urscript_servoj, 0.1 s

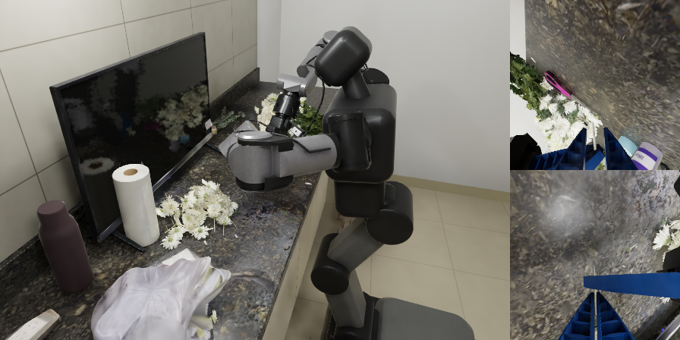R joints 62 -140 -77 -137 82 -33 2, 308 -28 98, 18 55 -82, 13 81 57, 1. L joints 98 145 103 -121 -49 -35 91, 296 -13 88, -9 -78 -62, 63 44 -64, 15. Camera -63 1102 720, 30 -81 -50, -94 -34 0
servoj([1.0799, -2.4348, -1.3370, -2.3864, 1.4387, -0.5724, 0.0279]) # right
rq_move(251) # right
servoj([1.7105, 2.5380, 1.7922, -2.1151, -0.8514, -0.6084, 1.5935]) # left
rq_move(217) # left

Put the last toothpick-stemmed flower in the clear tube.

servoj([1.0799, -2.4348, -1.3376, -2.3864, 1.4370, -0.5733, 0.0263]) # right
rq_move(255) # right
servoj([1.7208, 2.5244, 1.7882, -2.1344, -0.8572, -0.5987, 1.5970]) # left
rq_move(212) # left
